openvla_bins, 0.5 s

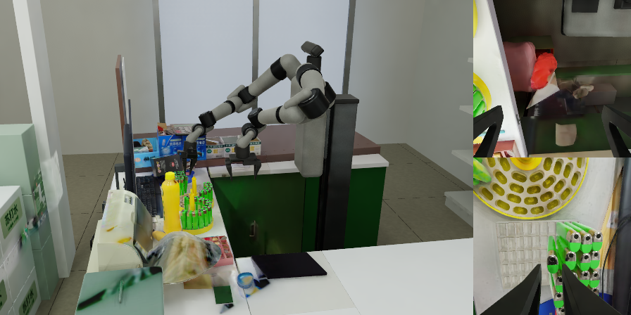R -214 63 1942, -11 99 10, -97 -8 -22, 18. L 27 79 1757, 3 94 34, 99 -7 10, 89. Camera 830, 0 -94 -34

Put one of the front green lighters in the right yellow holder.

126 140 130 129 129 126 54 128 128 128 128 128 128 253
